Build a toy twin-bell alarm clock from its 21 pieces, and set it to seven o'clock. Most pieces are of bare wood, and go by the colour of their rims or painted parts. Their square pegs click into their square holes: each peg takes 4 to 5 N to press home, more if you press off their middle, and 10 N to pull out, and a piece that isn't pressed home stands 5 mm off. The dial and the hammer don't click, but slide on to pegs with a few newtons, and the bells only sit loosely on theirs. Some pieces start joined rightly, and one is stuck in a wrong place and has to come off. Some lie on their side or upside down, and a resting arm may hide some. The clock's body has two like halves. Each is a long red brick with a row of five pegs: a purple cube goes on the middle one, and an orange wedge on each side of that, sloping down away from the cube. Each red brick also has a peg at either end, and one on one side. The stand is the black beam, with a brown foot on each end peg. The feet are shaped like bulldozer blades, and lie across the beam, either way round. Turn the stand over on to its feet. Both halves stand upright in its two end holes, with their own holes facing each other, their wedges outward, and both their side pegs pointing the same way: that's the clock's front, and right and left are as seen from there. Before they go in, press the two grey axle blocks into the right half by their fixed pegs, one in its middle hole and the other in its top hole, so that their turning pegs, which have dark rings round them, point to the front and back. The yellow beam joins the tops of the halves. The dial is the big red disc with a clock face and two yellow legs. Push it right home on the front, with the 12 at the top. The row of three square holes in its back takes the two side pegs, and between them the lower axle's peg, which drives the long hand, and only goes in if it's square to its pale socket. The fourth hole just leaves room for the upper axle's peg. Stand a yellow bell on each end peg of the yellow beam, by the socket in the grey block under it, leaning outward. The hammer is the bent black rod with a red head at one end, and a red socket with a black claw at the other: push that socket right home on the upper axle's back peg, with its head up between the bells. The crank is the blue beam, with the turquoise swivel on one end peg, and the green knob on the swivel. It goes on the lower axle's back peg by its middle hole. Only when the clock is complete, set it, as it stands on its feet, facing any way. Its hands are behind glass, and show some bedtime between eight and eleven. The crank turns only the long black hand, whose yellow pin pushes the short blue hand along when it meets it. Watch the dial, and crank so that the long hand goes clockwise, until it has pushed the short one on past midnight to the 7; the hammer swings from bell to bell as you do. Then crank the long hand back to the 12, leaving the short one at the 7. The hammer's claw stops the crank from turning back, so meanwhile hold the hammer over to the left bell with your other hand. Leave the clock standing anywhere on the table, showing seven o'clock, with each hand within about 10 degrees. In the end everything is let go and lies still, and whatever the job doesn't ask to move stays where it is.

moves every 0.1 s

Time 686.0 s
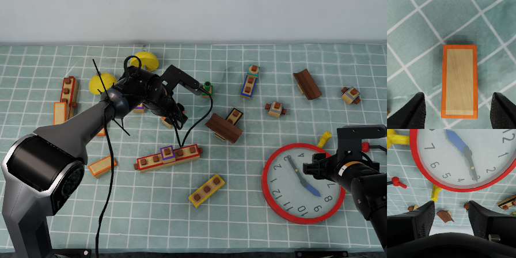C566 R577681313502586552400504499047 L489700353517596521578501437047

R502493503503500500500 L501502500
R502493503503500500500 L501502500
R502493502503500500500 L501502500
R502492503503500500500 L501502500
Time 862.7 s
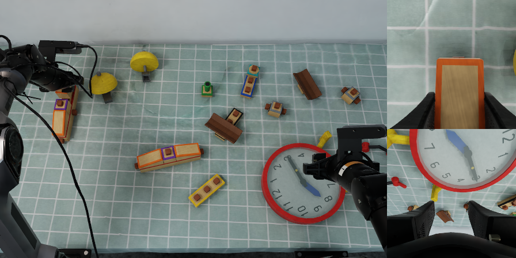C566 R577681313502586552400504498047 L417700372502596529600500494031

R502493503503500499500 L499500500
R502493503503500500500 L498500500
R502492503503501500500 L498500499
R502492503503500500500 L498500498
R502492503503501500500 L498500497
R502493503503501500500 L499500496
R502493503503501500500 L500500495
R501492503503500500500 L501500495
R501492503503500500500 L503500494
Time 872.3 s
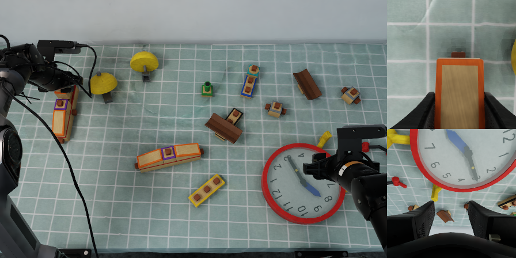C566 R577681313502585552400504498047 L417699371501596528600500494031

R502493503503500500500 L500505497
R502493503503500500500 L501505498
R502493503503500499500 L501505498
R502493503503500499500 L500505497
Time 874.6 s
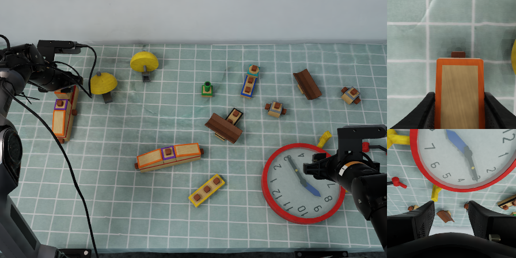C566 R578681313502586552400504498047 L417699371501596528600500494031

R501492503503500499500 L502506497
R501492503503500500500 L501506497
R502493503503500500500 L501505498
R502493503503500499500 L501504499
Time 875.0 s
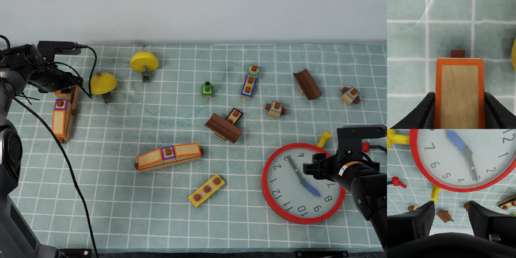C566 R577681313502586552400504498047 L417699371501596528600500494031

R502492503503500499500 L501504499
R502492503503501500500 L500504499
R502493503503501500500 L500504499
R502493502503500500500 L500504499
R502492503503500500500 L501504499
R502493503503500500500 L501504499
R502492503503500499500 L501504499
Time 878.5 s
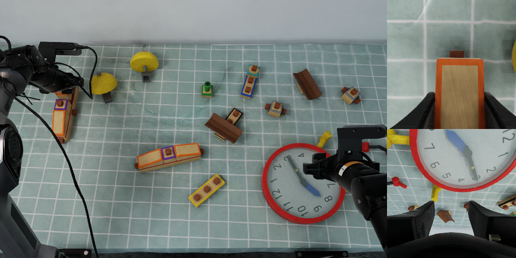C566 R577681313503585552400504499047 L417700371502596528600500494031

R503493502503500499500 L499507499
R502493502503500499500 L500507499
R502493503503500500500 L500507499
R502493503503500500500 L500507499
R502493502503500499500 L499506499
R502493503503500499500 L499506499
R502493503503500500500 L500507499
R502493502503500500500 L500507499
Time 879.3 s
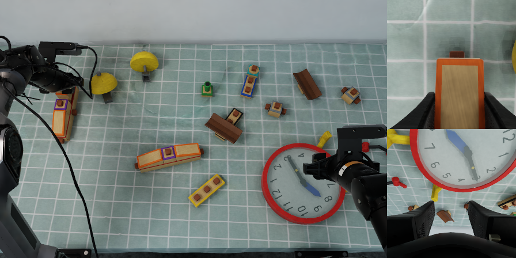C566 R577681313502585552400504498047 L417700371502596528600500494031

R502493503503500500500 L500507499
R502492503503500500500 L499507499
R502492503503500499500 L500507499
R502493503503500499500 L500506498
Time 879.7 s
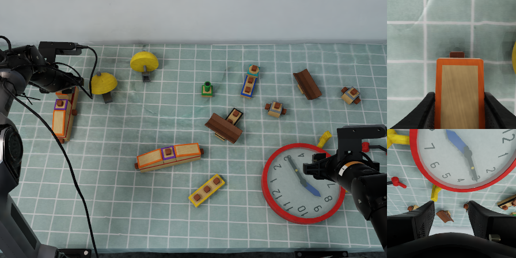C566 R577681313502586552400504498047 L417700371502596528600500494031

R502493503503501500500 L500506498
R502492503503501500500 L499506498
R502492503503500499500 L500506498
R502493503503500499500 L500506498
R502493503503500499500 L500506498
R502492503503501500500 L500506498
R502492503503500500500 L500506498
R502493503503500499500 L500506498
R502493502503500499500 L499507494497500500490
R502492503503500500500 L498507489496500500490
R502492503503500500500 L498507490496500500490
R501493502503500500500 L498507492496500500490
R502492503503501500500 L498507491496500500490
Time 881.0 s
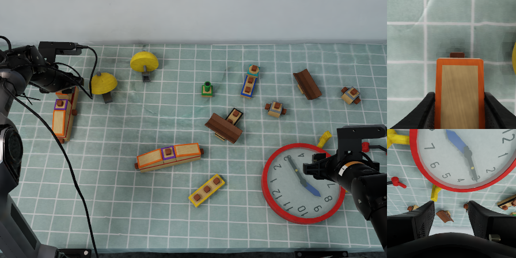C566 R577681313502586552400504498047 L417700371502596528600500494031

R502492503503501499500 L498507490496500500490
R502492503503501500500 L498507490496500500490
R502492503503500500500 L498507489496500500490
R502493503503500499500 L499507488496500500490
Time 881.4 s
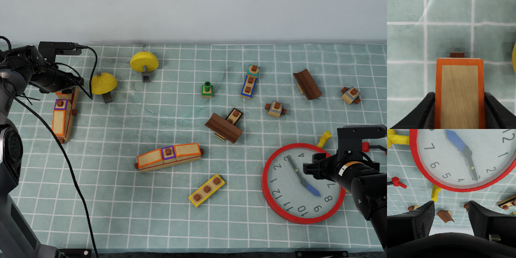C566 R577681313502586552400504499047 L417700371502596529600500494031

R502493503503500499500 L499507488496500500490
R502492503503500500500 L500507488496500499490
R502492503503500499500 L501507489496500499490
R502493503503500499500 L502508489495500499490
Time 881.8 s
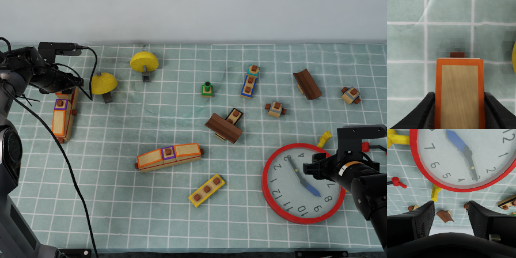C566 R577681313502586552400504498047 L417700371502596529600500494031

R502493503503500500500 L502507490495500500490
R502492503503500500500 L502507492495500500490
R501493503503500500500 L502507493496500500490
R502493503503501500500 L500507494496500500490
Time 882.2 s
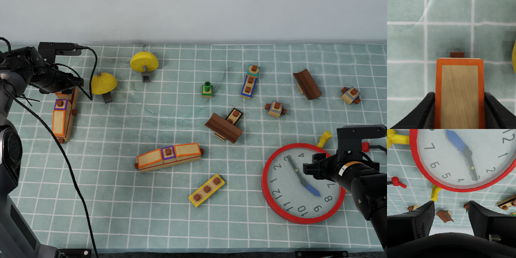C566 R577681313502586552400504498047 L417700371502596529600500494031

R502493503503501500500 L499507494496500500490
R502492503503500500500 L498507494496500500490
R502492503503500499500 L497507494496500500490
R502493503503501499500 L497507494496500500490
R502492503503501500500 L497507493496500500490
R502493503503501500500 L497507492496500500490
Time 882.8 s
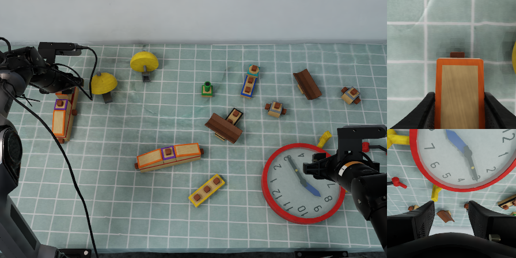C566 R577681313502585552400504499047 L417700371502596529600500494031

R502493502503500499500 L497507491496500500490
R502493502503500499500 L497507490496500500490
R502493503503500500500 L498507488496500500490
R502493503503500499500 L500507488495500499490
R502493502503500499500 L501508488495500499490
R502493502503500500500 L501507490495500500490
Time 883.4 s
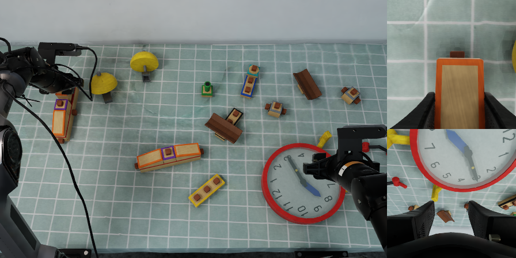C566 R578681313503585552400504499047 L417700371502596530600500494031

R502493503503500500500 L501507492496500500490
R501493503503500500500 L501507492496500500490
R502493502503500500500 L499507493496500500490
R502493502503500499500 L499507492495500500490
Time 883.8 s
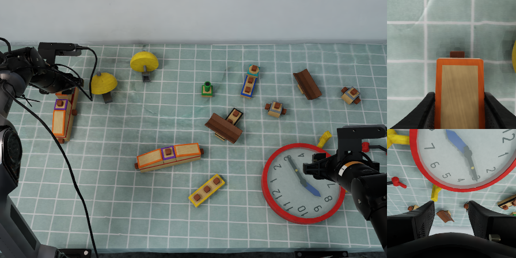C566 R577681313502585552400504498047 L417700371502596530600500494031

R502492503503500499500 L499507492495500500490
R502493503503500500500 L499507492496500500490
R502493503503500500500 L500507492496500500490
R502493503503500500500 L500507493496500500490
R502492503503500500500 L500507492496500500490
R502492503503500499500 L500507492495500500490
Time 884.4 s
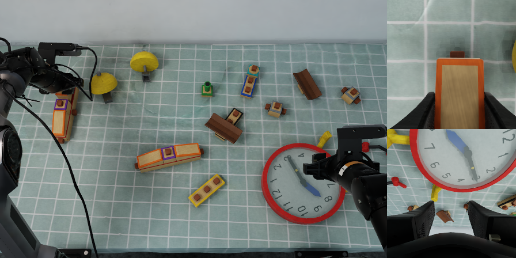C566 R577681313502586552400504498047 L417700371502596530600500494031

R502492503503500499500 L500507492495500500490
R502492503503501500500 L500507492496500500490
R502493503503501499500 L499507493496500500490
R502492503504501499500 L499507492496500500490
R503492503503500499500 L500507492495500500490
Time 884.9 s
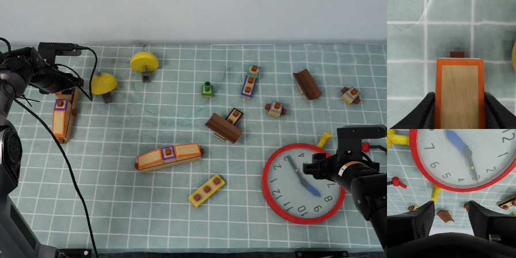C566 R577681313503585552400504499047 L417700371502596530600500494031

R503493502503500499500 L500507492495500500490
R502493502503500499500 L500507492496500500490
R502493503503500500500 L499507492496500500490
R502493503503500500500 L499507493496500500490
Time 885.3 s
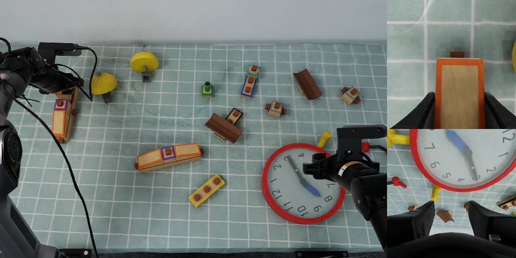C566 R577681313503585552400504499047 L417700371502596530600500494031

R502493502503500500500 L500507492495500500490
R502493502503500500500 L500507492495500500490
R502493503503500500500 L500507493496500500490
R502492503503500499500 L500507492496500500490
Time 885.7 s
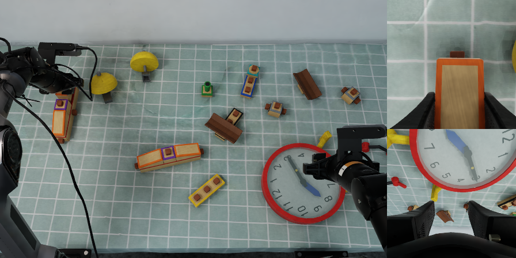C566 R577681313502586552400504498047 L417700371502596530600500494031

R502492503503500499500 L500507492496500500490
R502493503503501500500 L500507492496500500490
R503493503503500499500 L500507492495500500490
R502493503503500499500 L500507492495500500490
R502492503503500499500 L499507493496500500490
R502492503503501500500 L499503493496500500490
R503493503503501500500 L499500494497500500490
R503493503503500499500 L499498494
R502493503503500499500 L498496495
R502492503503500500500 L498496495
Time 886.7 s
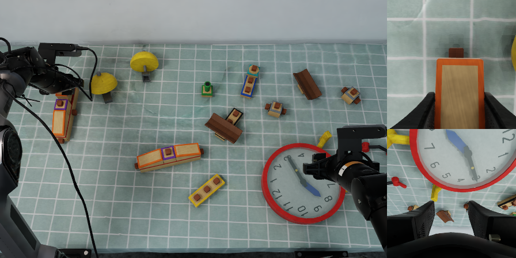C566 R577681313502586552400504498047 L418700370502596528600500494031

R502492503503500500500 L498496497
R502493503503500500500 L498496498
R502493503503500500500 L497496498
R502492503503501499500 L497496498
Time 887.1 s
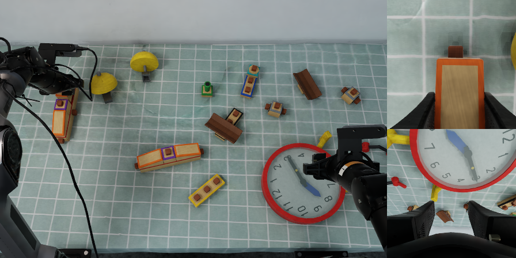C566 R577681313502586552400504498047 L418700370502596528600500494031

R502492503503501499500 L498496498
R502493503503501500500 L498496498
R503493503503500499500 L497496498
R502493502503500499500 L497496498
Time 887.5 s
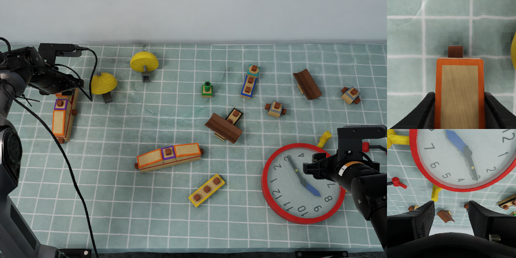C566 R577681313502585552400503499047 L418700370502596528600500494031

R501493502503499499500 L497496498
R502493503503500499500 L498496498
R502493503503500499500 L497496498
R502493502503500499500 L498496499
R502493502503500499500 L498496499
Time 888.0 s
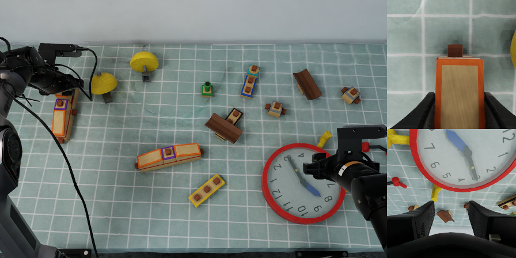C566 R577681313503585552400504499047 L418700369502596527600499494031

R503493503503500500500 L497496499
R503493503503500500500 L497496499
R502493502503500499500 L498496500
R502493503503500499500 L497496500
R502493503503500500500 L497496499
